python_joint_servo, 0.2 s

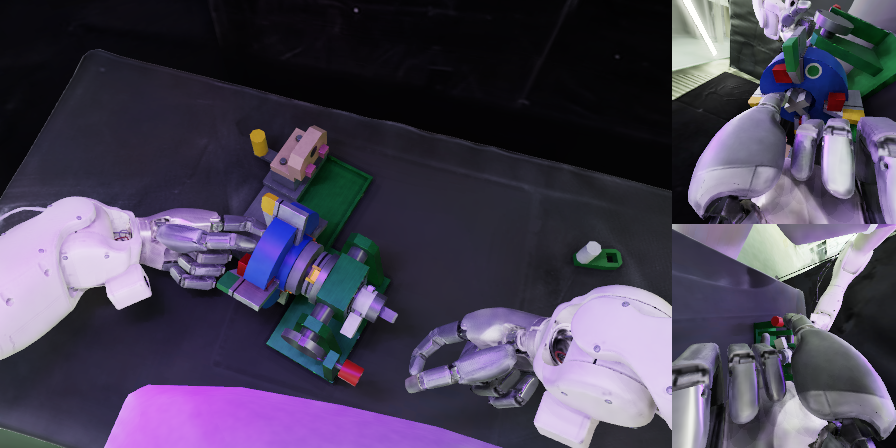R joints 124 -44 -58 112 -8 12 -18, 297 -64 145, -58 69 -43, -48 13 87, 36, tips -47 -71 200, -43 -113 200, -21 -75 99, -2 -79 92, 15 -87 82. L joints 34 -51 39 73 -20 41 -15, 420 165 104, -14 -98 16, 44 -21 -87, 40, tips -49 73 199, -48 124 200, -20 75 102, 0 77 96, 19 83 84. Camera 187 3 796, 38 9 -92, 24 -97 0
right.servo_j([2.162, -0.770, -1.008, 1.963, -0.135, 0.209, -0.311])
right.gripper.move(0.036)
right.move_thumb(-0.047, -0.071, 0.200)
right.move_index(-0.043, -0.113, 0.200)
right.move_middle(-0.021, -0.075, 0.099)
right.move_ring(-0.002, -0.079, 0.092)
right.move_little(0.015, -0.087, 0.082)
left.servo_j([0.589, -0.882, 0.678, 1.269, -0.353, 0.713, -0.265])
left.gripper.move(0.040)
left.move_thumb(-0.049, 0.073, 0.199)
left.move_index(-0.048, 0.124, 0.200)
left.move_middle(-0.020, 0.075, 0.102)
left.move_ring(0.000, 0.077, 0.096)
left.move_little(0.019, 0.083, 0.084)

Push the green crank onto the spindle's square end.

right.gripper.move(0.038)
right.move_index(-0.042, -0.113, 0.200)
left.servo_j([0.594, -0.867, 0.675, 1.242, -0.361, 0.736, -0.258])
left.gripper.move(0.000)
left.move_ring(0.000, 0.077, 0.095)
